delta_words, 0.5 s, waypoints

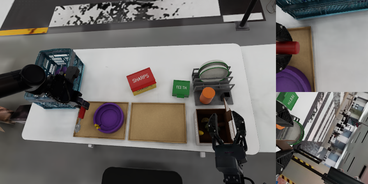R 208 631 174, 9 13 99, 90 -42 -3, 49. L -414 792 299, 0 100 1, 99 0 -17, 27. Camera 858, -15 90 41, 99 16 0

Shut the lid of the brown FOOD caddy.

R left 50 down 50 tipright 7 open 1 L right 0 tipaway 0 close 27
